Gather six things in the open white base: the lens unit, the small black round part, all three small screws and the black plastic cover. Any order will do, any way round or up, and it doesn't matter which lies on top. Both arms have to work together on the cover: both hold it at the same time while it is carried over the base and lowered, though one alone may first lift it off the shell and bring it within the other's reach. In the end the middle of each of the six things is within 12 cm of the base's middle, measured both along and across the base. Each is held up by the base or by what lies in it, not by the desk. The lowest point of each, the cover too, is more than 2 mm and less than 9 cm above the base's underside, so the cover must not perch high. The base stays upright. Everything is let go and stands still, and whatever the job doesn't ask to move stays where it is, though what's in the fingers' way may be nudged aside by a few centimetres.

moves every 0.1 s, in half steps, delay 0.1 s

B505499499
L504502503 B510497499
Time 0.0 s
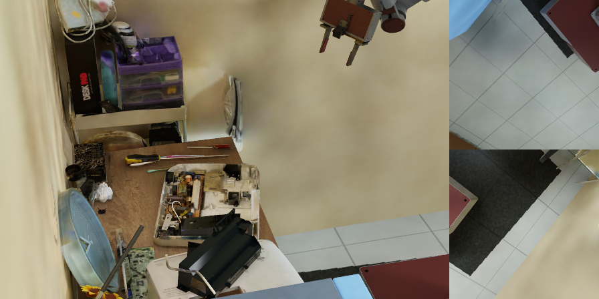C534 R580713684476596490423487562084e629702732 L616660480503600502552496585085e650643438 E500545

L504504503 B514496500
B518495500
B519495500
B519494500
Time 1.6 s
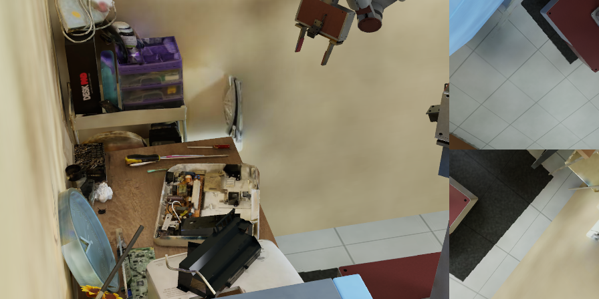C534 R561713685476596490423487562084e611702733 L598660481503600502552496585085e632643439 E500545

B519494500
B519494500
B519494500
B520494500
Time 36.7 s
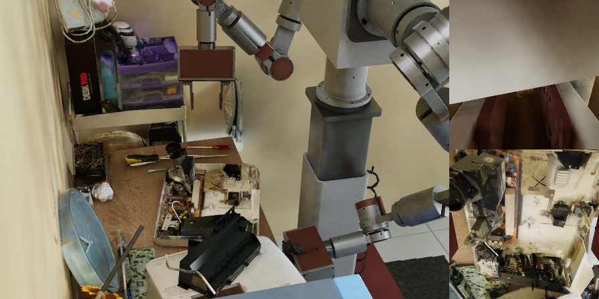C534 R488730642498598479600503503070e539716679 L520784545403513478478500598016e637710533 E500545

L490502498
L492504498e490508480
L494502499e491510476
L498500498500500500484
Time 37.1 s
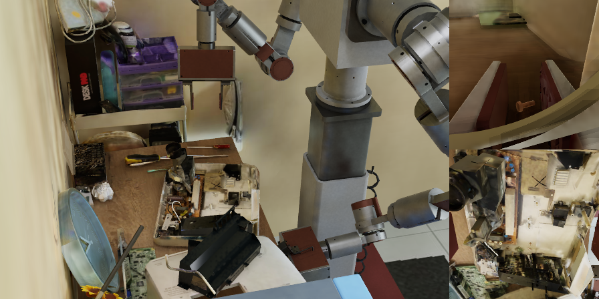C534 R488730642498598479600503503070e539716679 L518784544403513478478500598016e635711531 E500545

L500500500500500500484
hold
hold
hold
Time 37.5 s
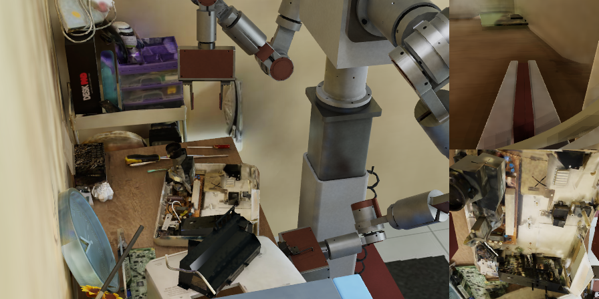C534 R488730642498598479600503503070e539716679 L518784544403512478478500597000e635711530 E500545

hold
L506496501
L512492502
L527492506
L542494506
L547494508e522492480
L545494507e521492478
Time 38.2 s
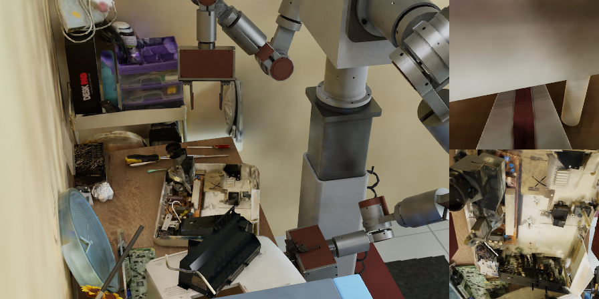C534 R488730642498598479600503503070e539716679 L524783545403512478478500598000e638710529 E500545

L542494504
L538494506
L520498504
L504498501
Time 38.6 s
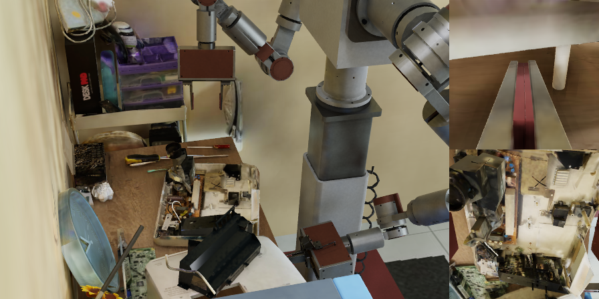C534 R488730642498598479600503503070e539716679 L532782546403512478478500598000e642708527 E500545

hold
hold
L500500500500502500516
L500500500500502500516
L500498500500500500506
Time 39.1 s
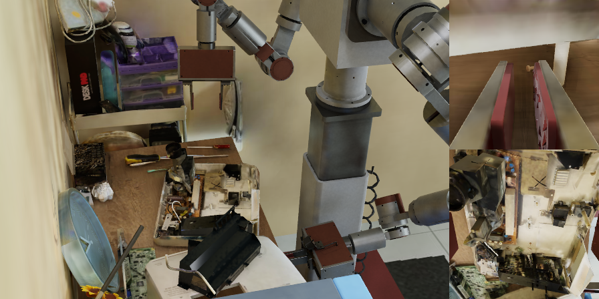C534 R488730642498598479600503503070e539716679 L533782546403512479478501598013e642708526 E500545

hold
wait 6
L491504496
L479508492501500496500
L475508493
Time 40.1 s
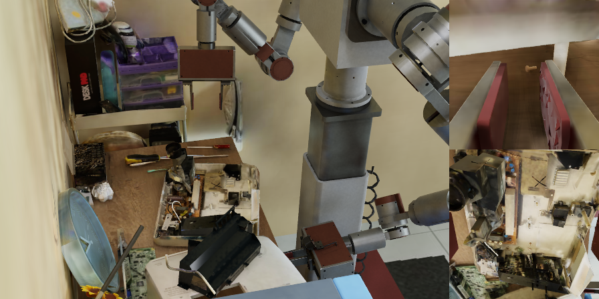C534 R488730642498598479600503503070e539716679 L532783547403513479479500598016e642708526 E500545

L475508493501502496500
L479508494e489508485
L482506496
L482504498
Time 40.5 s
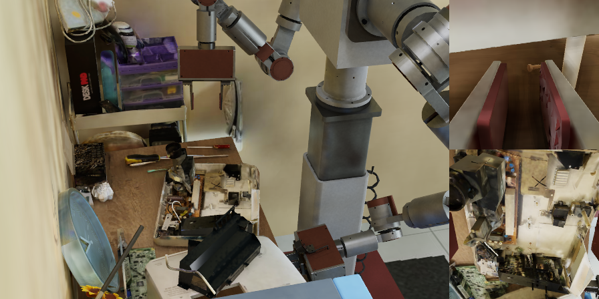C534 R488730642498598479600503503070e539716679 L527785545403516480480500598016e640709525 E500545

L484504499
L486506499
L486506499
L487504502e482510490
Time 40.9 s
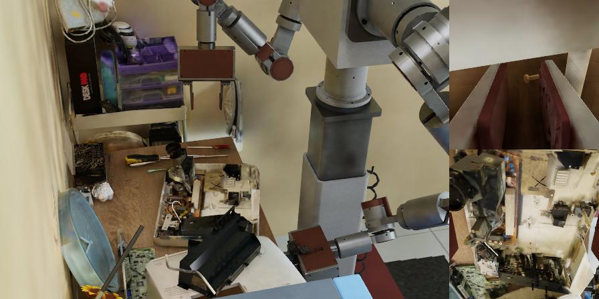C534 R488730642498598479600503503070e539716679 L524785545403515480480500598016e638711525 E500545

L500500500
L500500500
L510500502
L508496500
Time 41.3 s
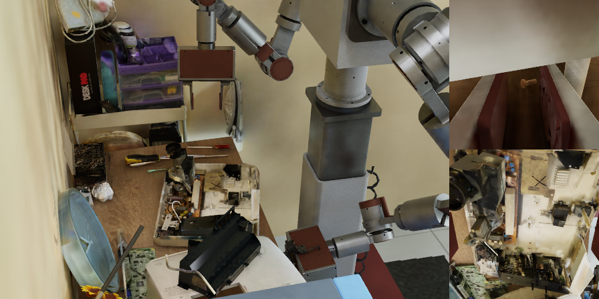C534 R488730642498598479600503504070e539716679 L523785545403515480480500598016e637712523 E500545

hold
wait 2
L496500501
L489498502
L485496501
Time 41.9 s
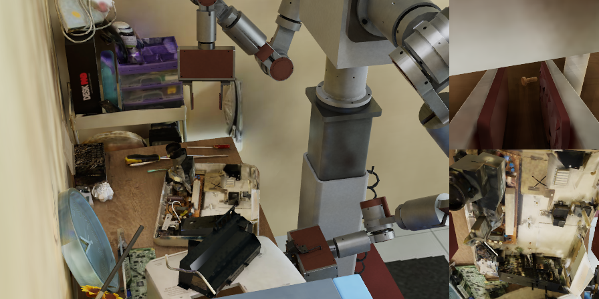C534 R488730642498598479600503504070e539716679 L523785546403515480480500598016e637712524 E500545

L485498501
L484500499
L482500496e486508487
L484500497e487508485
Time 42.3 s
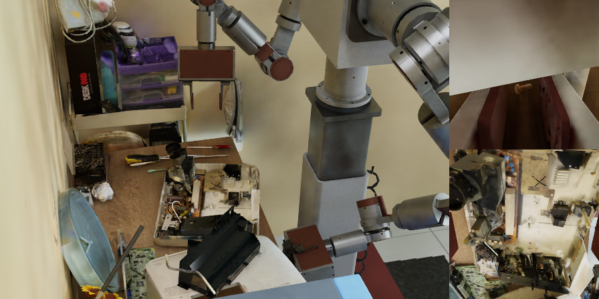C534 R488730642498598479600503504070e539716679 L521785546403516480480500598016e636712524 E500545

L484500497
L490500498
L498502500
L500500500500500500500
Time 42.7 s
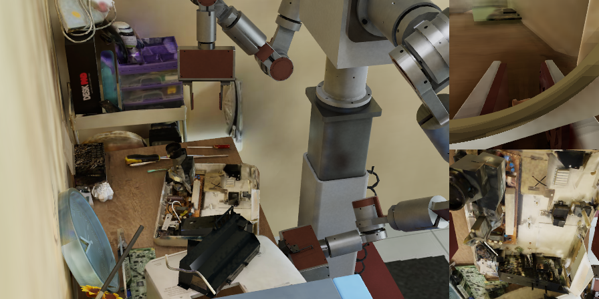C534 R488730642498598479600503504070e539716679 L518785546403516480480500598016e634713522 E500545

L500500500
L500504492
L498500498
hold
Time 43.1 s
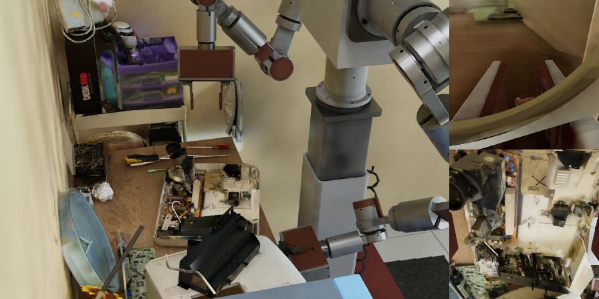C534 R488730642498598479600503504070e539716679 L518785545403516480480500598016e634713522 E500545

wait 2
L498500500
hold
L496500499
L498500500500498500484
L500498500500498500484
L500498500500500500493
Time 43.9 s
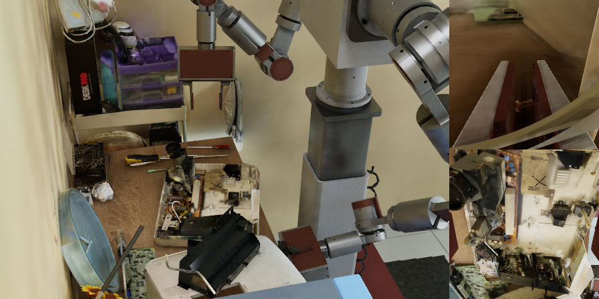C534 R488730642498598479600503504070e539716679 L518785545403515480480500598008e634713522 E500545

L500500500500500500493
L500500502500500500493
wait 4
L506496501
L514492503
L533490507
L551490509
L559492512
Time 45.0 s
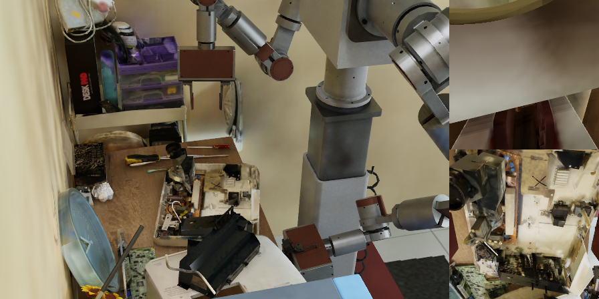C534 R488730642498598479600503504070e539716679 L522784546403516480480500598008e637712522 E500545

L561490513
L547490512496506489493
L534492511492512478493
L522492513488518467493
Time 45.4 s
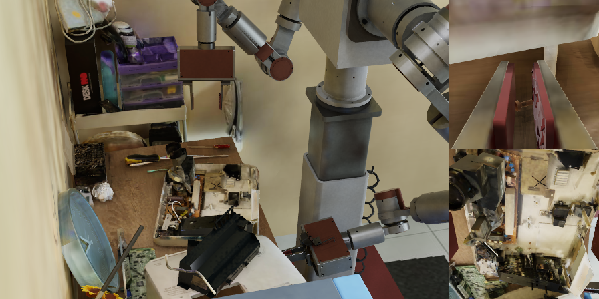C534 R488730642498598479600503504070e539716679 L532781549404520483483504599008e646706523 E500545

L510492512485524456493
L507488516479534443493
L511484517478544447500e510348778
L505478513490530467500e472382705
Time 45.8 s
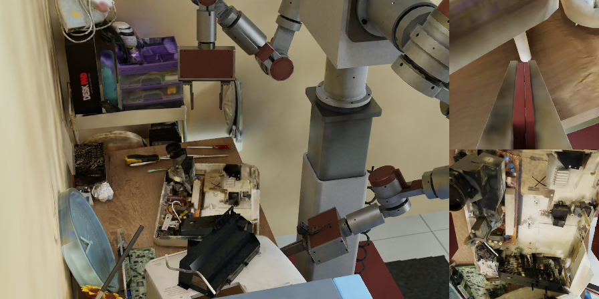C534 R488731642498598479600503503070e539715679 L533780553413549497508520598000e660691535 E500545

R500496500 L516500499493514476500e463426599
L500500500500500500500
R502506500 L500500500500500500500
R500514500 L506506499497504493500
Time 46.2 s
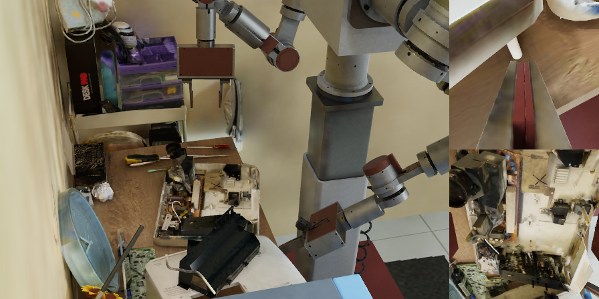C534 R487729642498598479600502503070e543710681 L535779553419558503519521596000e657678554 E500545

R498514500
R500510500
R500506500
hold
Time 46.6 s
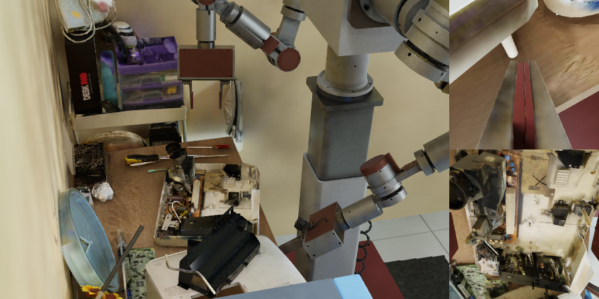C534 R487730642498598479600503503070e543710681 L535779553419559504520521596000e656678557 E500545

hold
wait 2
L502500500489512496514
L504498501476526489510
L504498501461540480500
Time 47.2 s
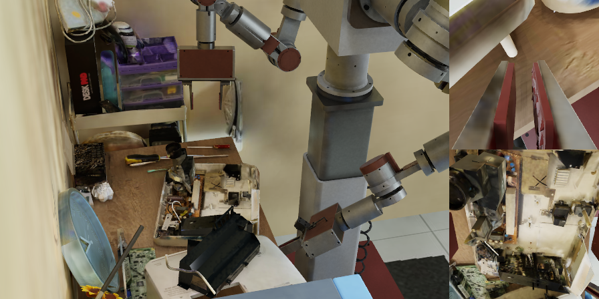C534 R487730642498598479600503503070e544710681 L535780553421561505526526593010e656678557 E500545

L505498503448556475500
L506500499435574470500
L505500497438574473500
L502498500446574475517e493566396
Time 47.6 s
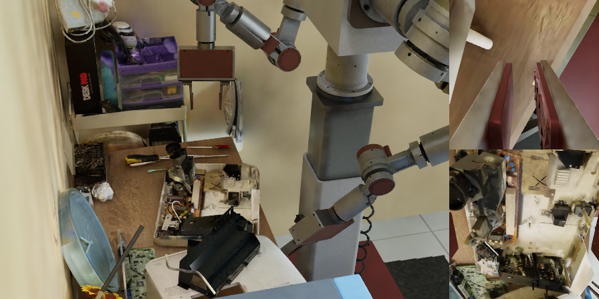C534 R487730642498598479600503503070e544710681 L538780554438578510568546557011e655680554 E500545

L502498500450576475517e479590355
L501498496450582477505
L496496501456582477500
L494498501462582476500e392584382
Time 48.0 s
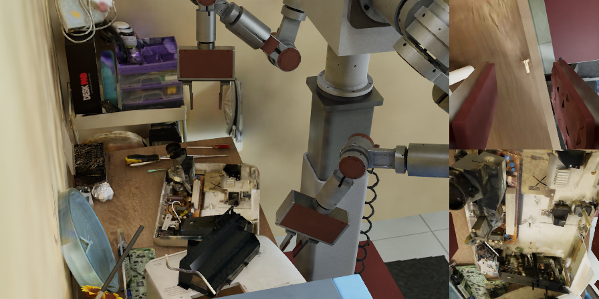C534 R487730642498598479600503503070e544710681 L539780554461592508591540488027e647696532 E500545

L492500500466584477500e373578384
L491500494472586476500
L490498500477584475500
L488502500482582478500
